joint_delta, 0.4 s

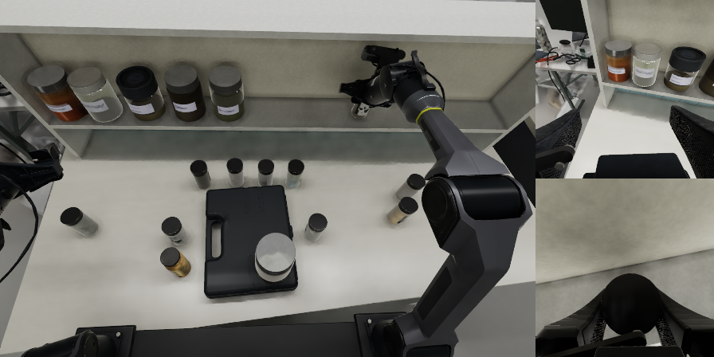R joints -3 116 -102 -12 43 19, 545 -320 211, 63 -12 -77, -20 -98 -1, 42. L joints 15 52 -40 -4 17 4, 298 375 309, 88 22 -41, 25 -97 1, 96. Camera 14 -21 694, 51 -5 -86, -5 -100 3

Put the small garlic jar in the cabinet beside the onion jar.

R502499514491490513518
